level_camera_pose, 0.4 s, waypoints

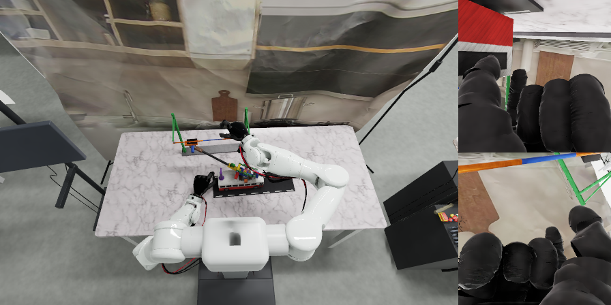R -61 980 727, -94 35 7, -4 8 -100, 26, tips 2 -144 198, -7 -165 188, -12 -132 120, 20 -127 119, 24 -145 107. L -118 1306 628, 80 41 43, -25 -43 87, 22, tips -11 142 207, -5 165 192, -15 134 118, 3 130 110, 11 131 104. Camera 1382, -2 85 52, 100 2 0
R485745432406535507496508400026t500500500i500500500m500500500r500500500l500500500 L471826407580541543475457587022t500500500i500500500m500500500r500500500l500500500

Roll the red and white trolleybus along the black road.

R485745432406535507496508400028i500501500 L472827407581540543475458587024t501501500i500499500
